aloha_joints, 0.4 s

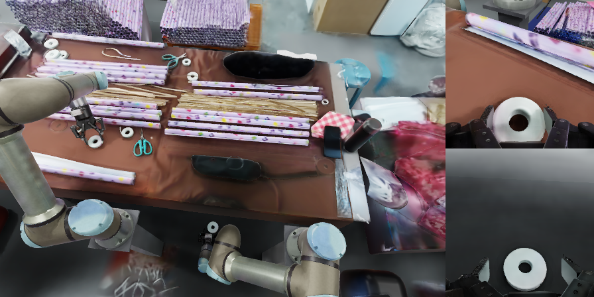R joints -191 45 45 -192 -138 -108, 143 21 87, 75 -3 -66, 2 -100 6, 88. L joints 106 -57 95 -84 -99 -7, 378 591 789, -64 -33 -69, -46 89 0, 65. Camera -137 -43 1781, 48 2 -88, 9 -100 2
[1.851, -0.988, 1.662, -1.460, -1.720, -0.125, 0.74, -3.342, 0.784, 0.791, -3.350, -2.408, -1.891, 1.00]

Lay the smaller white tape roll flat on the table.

[1.852, -0.981, 1.668, -1.473, -1.722, -0.126, 0.96, -3.376, 0.861, 0.671, -3.327, -2.380, -1.855, 1.00]
